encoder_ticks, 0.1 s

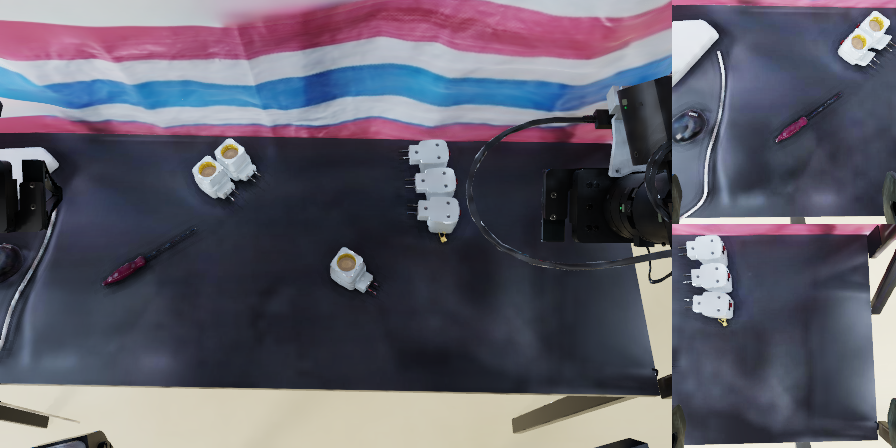R joints 15 77 98 -85 7 13, 271 -257 307, 45 -1 -89, 0 -100 1, 98. L joints 14 78 99 -84 7 12, 278 356 310, 47 -1 -88, 0 -100 1, 98. Camera 1 -8 877, 39 3 -92, 2 -100 -2
2222,2928,3163,1082,2127,2199,98,2205,2932,3170,1094,2127,2182,98

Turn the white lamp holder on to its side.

2247,2941,3156,1084,2137,2242,98,2205,2932,3170,1094,2127,2182,98
